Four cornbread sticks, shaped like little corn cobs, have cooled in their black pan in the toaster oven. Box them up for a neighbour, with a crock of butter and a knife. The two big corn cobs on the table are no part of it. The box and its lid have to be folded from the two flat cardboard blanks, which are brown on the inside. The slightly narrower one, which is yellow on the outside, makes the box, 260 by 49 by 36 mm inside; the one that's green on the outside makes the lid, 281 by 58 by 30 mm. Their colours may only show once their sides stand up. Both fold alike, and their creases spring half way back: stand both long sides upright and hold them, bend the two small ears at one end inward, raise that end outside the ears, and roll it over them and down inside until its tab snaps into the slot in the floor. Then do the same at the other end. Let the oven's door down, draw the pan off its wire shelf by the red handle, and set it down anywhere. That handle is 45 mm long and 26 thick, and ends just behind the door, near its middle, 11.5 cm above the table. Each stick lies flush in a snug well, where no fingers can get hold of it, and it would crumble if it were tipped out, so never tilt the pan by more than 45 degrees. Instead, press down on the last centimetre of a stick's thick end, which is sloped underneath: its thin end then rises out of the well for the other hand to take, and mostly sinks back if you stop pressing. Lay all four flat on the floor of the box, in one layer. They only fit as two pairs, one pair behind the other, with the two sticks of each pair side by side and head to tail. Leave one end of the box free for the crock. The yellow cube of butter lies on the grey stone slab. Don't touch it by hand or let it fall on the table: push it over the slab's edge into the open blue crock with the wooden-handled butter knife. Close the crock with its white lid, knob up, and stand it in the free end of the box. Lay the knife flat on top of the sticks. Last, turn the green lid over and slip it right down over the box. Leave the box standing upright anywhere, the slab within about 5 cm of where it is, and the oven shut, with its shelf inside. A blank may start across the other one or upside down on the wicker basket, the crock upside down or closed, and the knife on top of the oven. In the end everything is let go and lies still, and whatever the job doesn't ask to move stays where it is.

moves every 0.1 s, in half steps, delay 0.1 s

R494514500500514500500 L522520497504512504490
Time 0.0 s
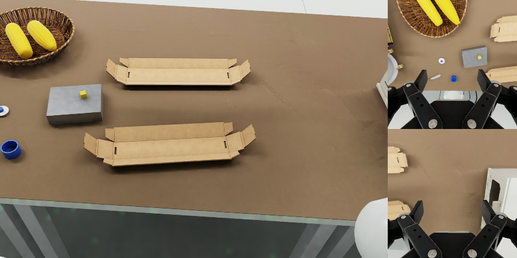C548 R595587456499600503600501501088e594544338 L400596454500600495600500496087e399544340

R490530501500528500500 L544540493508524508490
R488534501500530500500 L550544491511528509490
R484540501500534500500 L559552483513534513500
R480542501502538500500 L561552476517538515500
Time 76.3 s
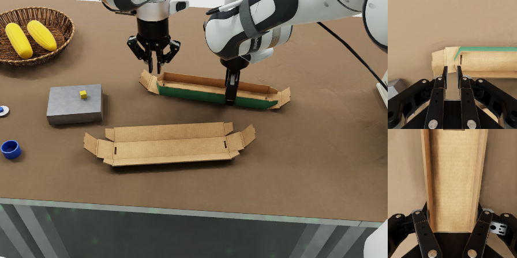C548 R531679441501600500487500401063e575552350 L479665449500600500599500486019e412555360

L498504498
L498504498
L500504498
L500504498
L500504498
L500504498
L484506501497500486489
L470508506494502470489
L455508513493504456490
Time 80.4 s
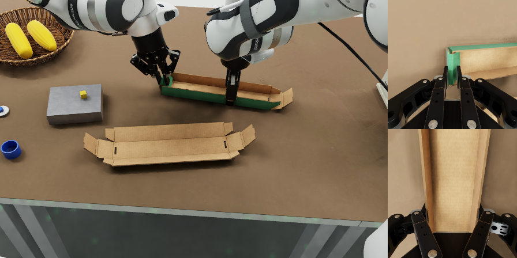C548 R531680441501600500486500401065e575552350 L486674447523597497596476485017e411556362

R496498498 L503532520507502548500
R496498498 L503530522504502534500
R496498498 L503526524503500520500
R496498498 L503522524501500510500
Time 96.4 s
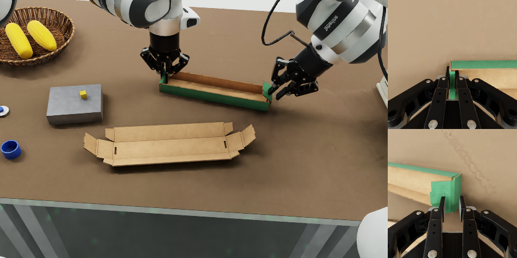C548 R557669434452587509586549484024e590543333 L485678454500600501598501478009e419563368

R479534525495504480494
R487536525494504468494
R493534524491504456494
R495534522491504452500
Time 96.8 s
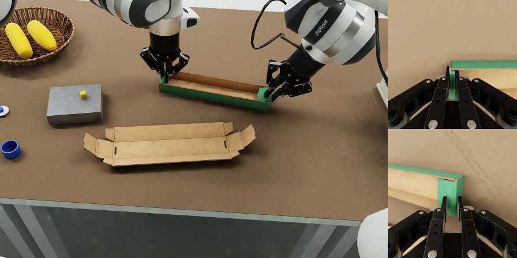C548 R555671434459591507589542483018e589543335 L485678454500600501598501478009e419563368

R495536522491504450500
R497538522493504450500
R497540522493504448500
R497540522491504448500
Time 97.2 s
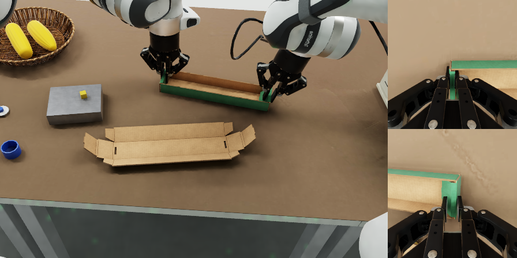C548 R555673434481598503596519482018e586544336 L485678454500600501598501478009e419563368

R497534522492504462500
R497528524495504476500
R499522526497504488500
R499520524500502492500
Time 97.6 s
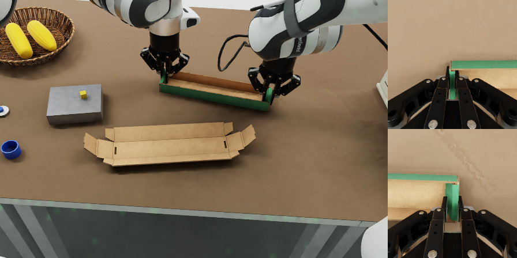C548 R555676434497600500598503481018e584545339 L485678454500600501598501478009e419563368

R501516522501502490491
R503512520501502488491
R507508520499502488482
R503506520501502488490
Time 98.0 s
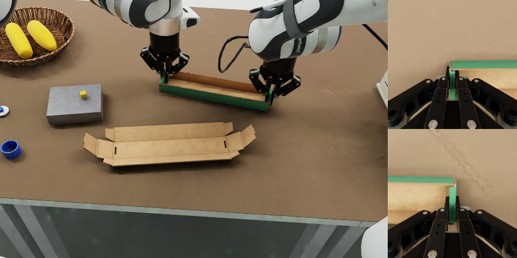C548 R556676434499600499598501481010e584545340 L485678454500600501598501478009e419563368

R501506520501502490490
R501508520501502490490
R501508520502502492490
R501508520502502492490
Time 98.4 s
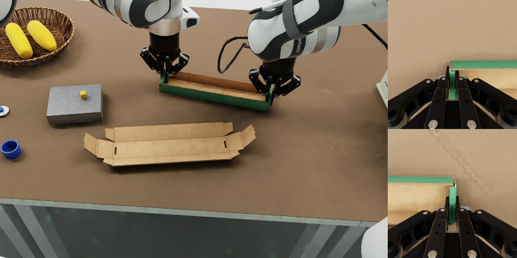C548 R556676434500600499598500481010e584545340 L485678454500600501598501478009e419563368

R501508520502502492490
R501508520502502492490
R501508520502502492490
R501508520502502492490
R501508520500502492490
R499508520500502494490
R499506518
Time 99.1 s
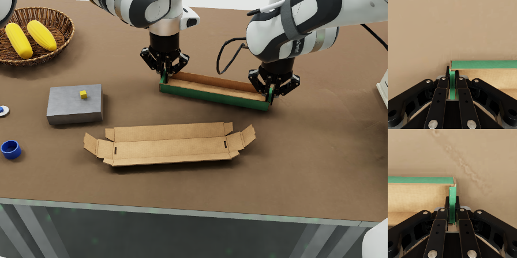C548 R556676435502600499598498481010e583546341 L485678454500600501598501478009e419563368

R499506516
R499506516
R499506514
R499506514
R499506514
R499506514
R499506514
R499506512 L500502496
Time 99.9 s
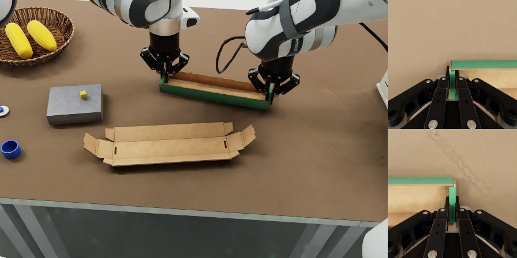C548 R556676435503600498598497480010e583546341 L485678454500600501598501479009e419563368

R499506510 L500502496
R498506508 L500502496
R498506508 L500502496
R498506508 L500502496
R498506506 L500502496
R498506506 L500502496
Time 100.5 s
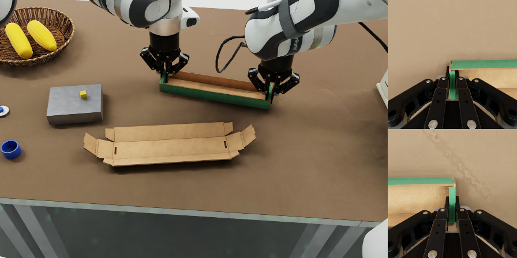C548 R556676436503600498598496480010e583546342 L485678455500600501598501479009e419563368

R498506504 L500502496
R498506504 L500502496
R498506504 L500502496
R498506504 L500502496
R498506504 L500502496
R498506504 L500502496
R498506504 L500502496
R498506502 L500502496
R498506502 L500502496
R498506502 L502502496500502500514
R498504502 L502500498
R498504502 L502500500500504500514
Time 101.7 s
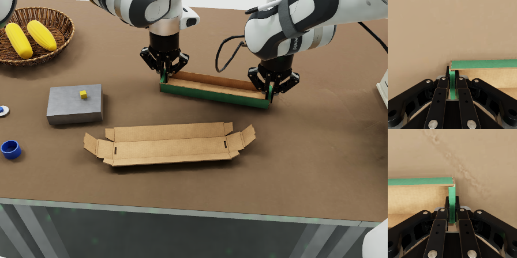C548 R556676437503600499598496480010e582546342 L485678455500600501598501479014e419563368

R498504500 L502500502500504500506
R498504496
R498502496
R498502496 L502476502
R500502496 L502452502
R500502496 L502422502
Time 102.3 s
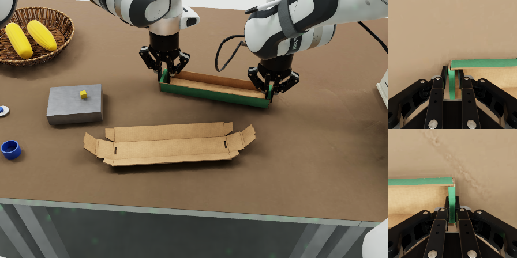C548 R556676437504600499598496479010e582547343 L485678455499600501598501479023e419563368

R500500494 L502394502
R500500492 L498390500
R502500492 L495384478506512504500
R501500490 L491386454510520505500
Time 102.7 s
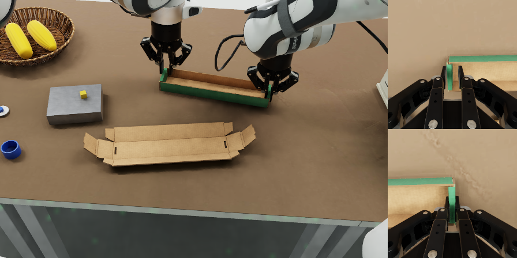C548 R556676438504600499598496479010e582547343 L486670456499600500598501479023e419562366

R501500490 L491404450508522506500
R501500490 L486428427513530511500
R501498490 L477450409517538515500
R501498490 L473466419517532515500
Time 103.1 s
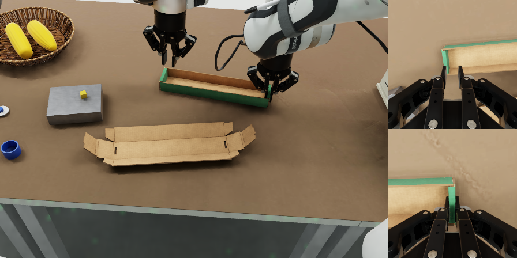C548 R556676438504600499598496479010e582547343 L488661451497600503595503470023e419557360

R504480498 L471472414521536515500
R504462504 L471472410525540515500
R506460504 L468472428523534513500
R514464527500494500490 L468470426523536513500
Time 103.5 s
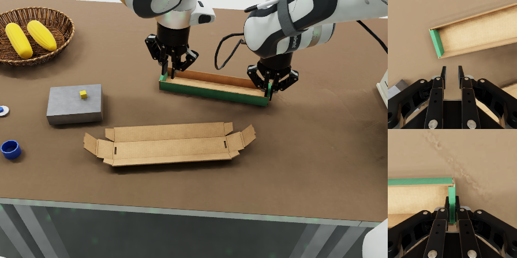C548 R556675439503600500598497479010e582547343 L489661439492599508589511456023e418552352

R521472549498492500490 L468470426525538515500
R525480559498490500490 L468472430523536513500
R530488572496490500490 L470472424525538515500
R531492582496490500490 L469472420525540515500
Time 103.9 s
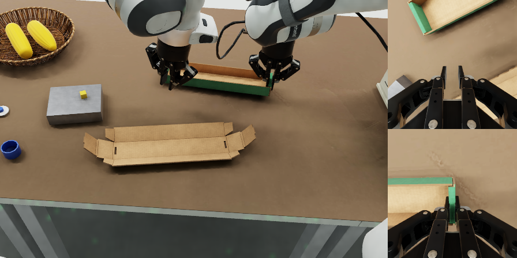C548 R558672446504600501598497480010e582548345 L488660429488598516581519444023e417548343

R526494577496490500490 L470472426525536513500
R527492583496488500490 L470472424525538513500
R525492585494488500490 L467474422525540515500
R525490579494488500490 L468474430523538515500
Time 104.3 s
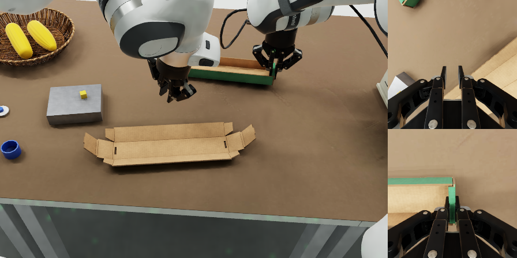C548 R561673458504600502598496483010e581553353 L488660419486596525570527434023e415545334

R525490585496488502490 L470474426525538515500
R525490589496488502490 L470474424525540515500
R523488579496490502490 L470476432525536513500
R517500559496492502490 L468476424525540515500
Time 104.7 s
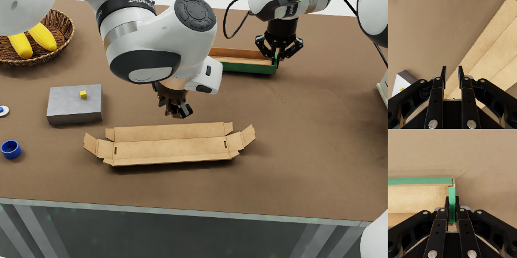C548 R565673470505600501599495486010e581559362 L488660408486593534556536425023e413543324

R512510539496492504490 L467478418527544516500
R507508520494494504490 L468478436525536513500
R504506508494494504490 L468478430527538514500
R502502502496494504490 L468478426527542514500
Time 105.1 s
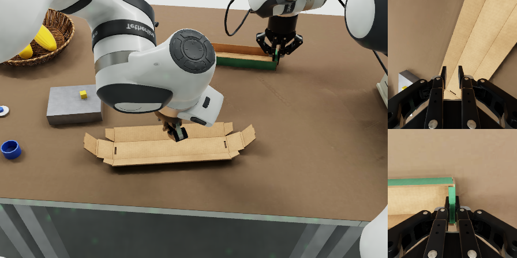C548 R567676477506600501599494488010e581564367 L488660396487590543541544420023e410542314

R502498498496496504490 L469480442523536513500
R502498496496496504490 L468484436525538515500
R502498496496496504490 L468486432527542514500
R502498496496496504490 L469488446525534513500
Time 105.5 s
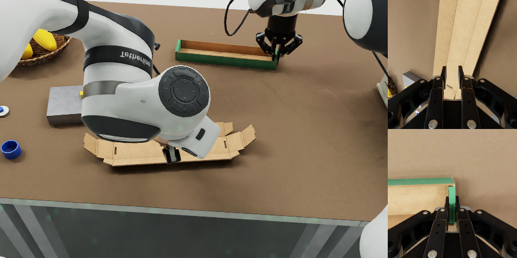C548 R567676477506600501599494488010e580565368 L488660385490586550525551418023e407542304

R502498494496496504514 L468516460523528511500
R502498494496496504512 L469542480519520509500
R502498494496496504512 L471566488516516505500
R502474496498496504500 L476554497512510503500
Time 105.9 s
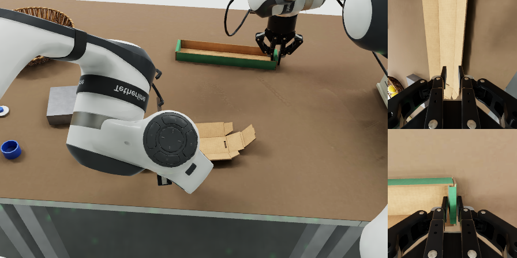C548 R567677477506600501599494488020e580565368 L487663378493581558511558419023e404543299

R500446496498496506500 L480538501508506502500
R500416494498496506500 L486516507504504502500
R500392492498498504500 L488504509506504500500
R499384486498498506500 L489498511506504500500
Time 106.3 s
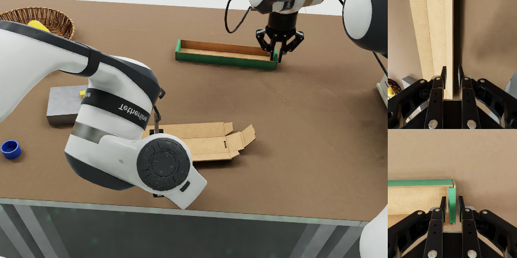C548 R567673479506600501599494489022e581565368 L485669376493581559509559420023e407543300

R493378478496500506507 L488498509506504500500
R486378471494504506507 L486498509506504500500
R484388469494506506506 L487498511506504502500
R474408461488518507500 L487498511506502502500
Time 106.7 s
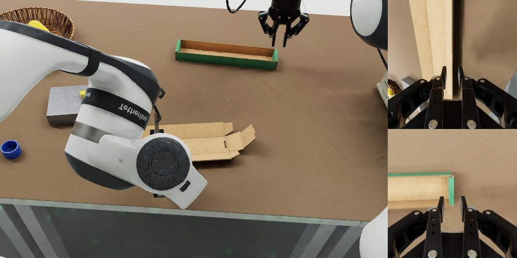C548 R566659478506600500599494488028e581562365 L486669376494581559509559420023e407543300

R463430456482532507500 L485498511508502502500
R457450452478542509510 L487498511508502502500
R453464457478546509510 L486498509508504502500
R452474461478548507510 L486498509506504502500
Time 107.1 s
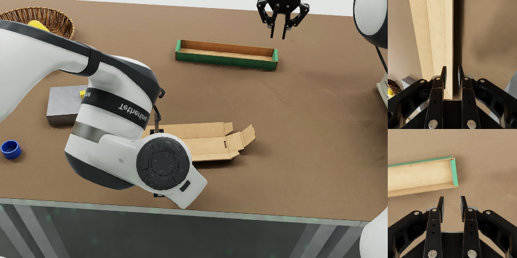C548 R562651473504600492596494474033e581561364 L486669376494581559509559420023e407543300

R452480465476548507500 L486498509506502502500
R452480467476548507510 L486498509506502502500
R452480469476548507510 L486498509506502502500
R454478469476550507510 L486498509506502502500
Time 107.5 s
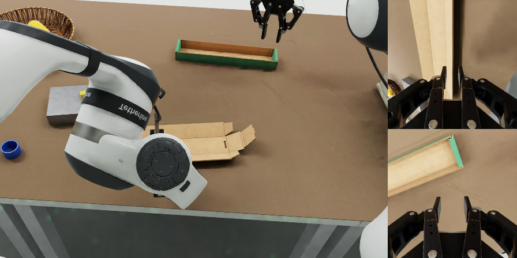C548 R557650468499598481587492452043e580563366 L486669376494581559509559420023e407543300

R452476469476550507500 L486498509506502502500
R454474469478550507510 L486498509506502502500
R454472469478550509510 L488498507506502500500
R456472466476550509509 L490496503
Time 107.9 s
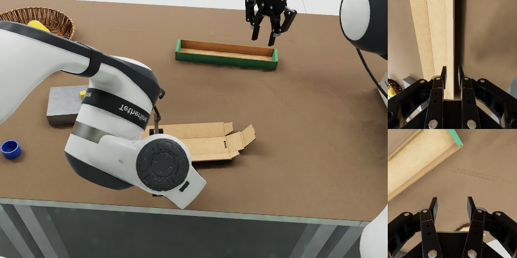C548 R550650464491595471573487433053e580566368 L485669377493580560508560420023e408543300

R458472466476550509500 L494494502
R460472466476550507510 L494492502
R460472466476550507510 L494492502
R460470464476550509510 L494492502e489500491
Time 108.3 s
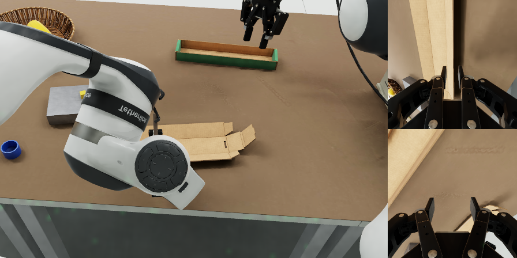C548 R544649460482592465555480419063e580566369 L485669377493580560508560421023e408543300

R460470462475550509500 L494492502e490500493
R462470458475550509509 L494492502
R463472454475550509510 L494494500
R463470452475550509509 L494494500
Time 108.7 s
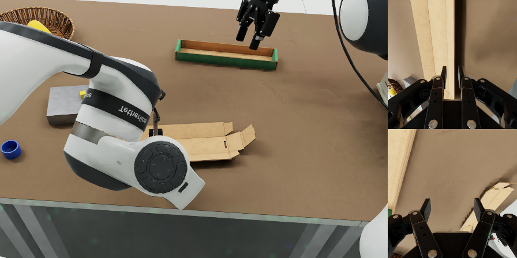C548 R538649457471587461535472411073e580566369 L485669378493579561508561421023e408543300

R463466450476550509500 L494494498
R476464457484538507500 L494494498
R478464459486536507510 L494494498
R478464461488534507510 L494494498
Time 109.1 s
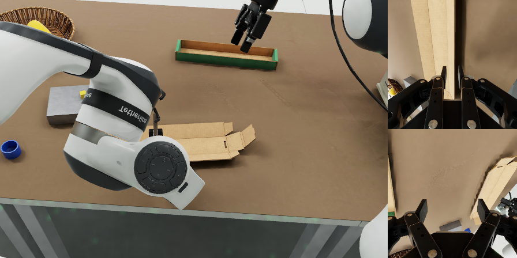C548 R533649453461582458517462409078e581565368 L485669378494579561508561421023e408543300

R478464461488534507510 L492494498
R484468465492526506500 L494494500
R486468467492524506500 L494494500
R484468469492524506500 L496494502
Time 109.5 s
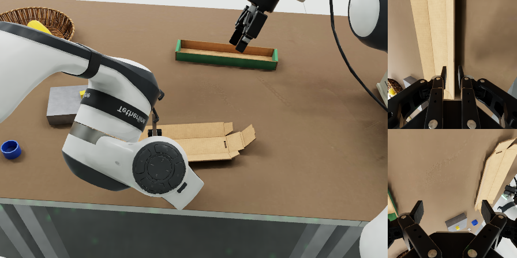C548 R530648451456580459505457410087e581563366 L484669377494579561508561421023e407543300

R482468469492524506500 L496496502
R482468467492526506500 L496496502
R482468467492524506500 L496496500
R486470471496518506500 L496496500
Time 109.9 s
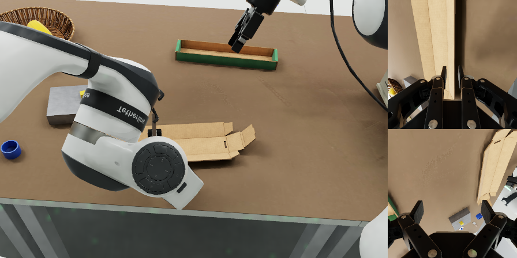C548 R528648449451578460497453412087e582561364 L484669377494579561508561421023e407543300

R491470475498512506500 L498496500
R493470476500508506500 L498494500
R495472478500508506500 L498494500
R495472480500506506500 L498494500
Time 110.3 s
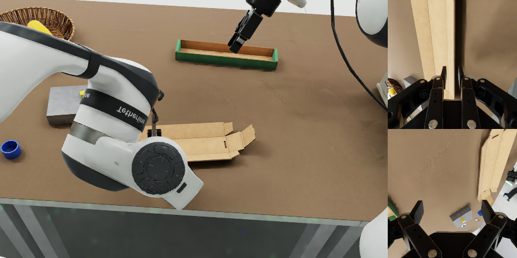C548 R527647448450577461493451413087e582560363 L484669377494579561508561421023e407543300

R495472482500506506500 L498494502
R495472482502506506500 L498496502
R495470482502506506500 L496496502
R495470482502506506500 L496498500
R495470482502506506500 L498498500
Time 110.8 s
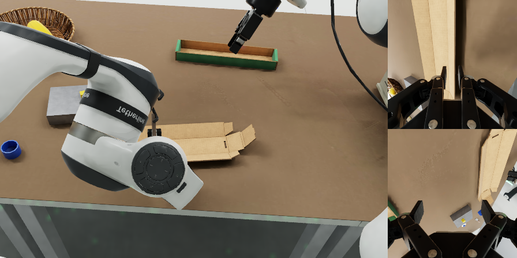C548 R527647448449577461493451413087e582559363 L484669378494579561508561421023e407543300

R495470482500506506500
R495472482500504506500
R495472482500504506500
R495472482500504506500
R495472482500504506500
R495472482500504506500
R497474482500504504500
R499480486
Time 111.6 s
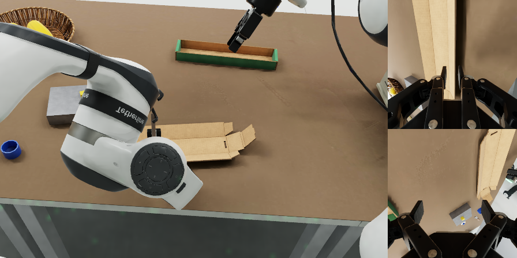C548 R526646447448576461493451413087e582559362 L484669378494579561508562422023e407543300

R501488490
R502496496
hold
hold
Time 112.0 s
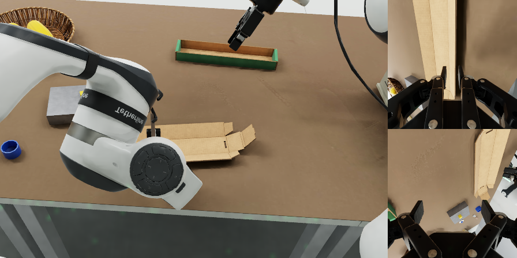C548 R526643446447576462493451413087e583557359 L484669378494579561508562422023e407543299

hold
hold
hold
hold
hold
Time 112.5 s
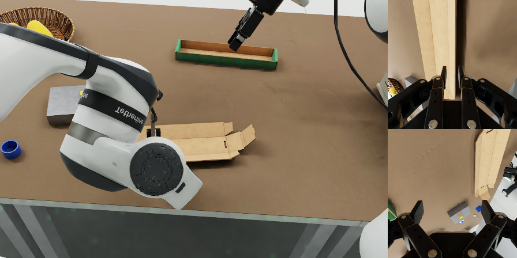C548 R526644446447576462492451413087e583557359 L484669378494579561508562422023e407543299

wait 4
L498510508
L497520514
L497530520
L497538524
L501536516
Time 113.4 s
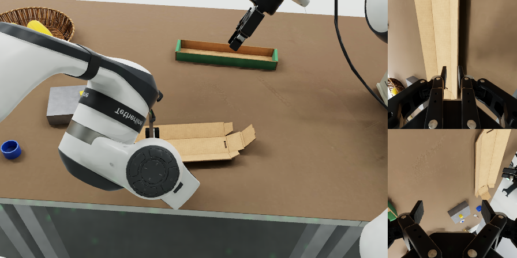C548 R527644446447576462492451413087e583557359 L483669380495577563507563423023e407543300

L505534514494498500500
L509530514
L513524513
L515518517
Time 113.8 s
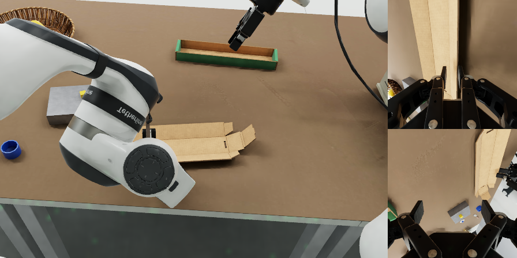C548 R527644446447576462492451413087e583557359 L481673382494578562507563422023e410542305

L517512519
L519508517
L519510511498500500493
L518514505498500500493
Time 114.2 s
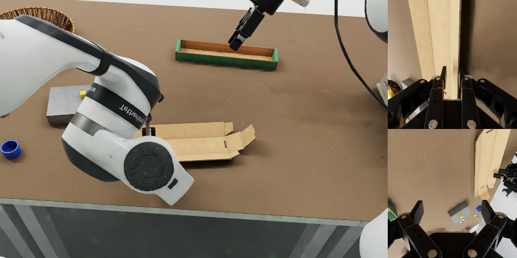C548 R527644446447576462492451413087e583557359 L481675384494578562507562422023e411542307

L518514501498500500484
L518514501498498500490
L516510503498498500483
L516506505498498500491
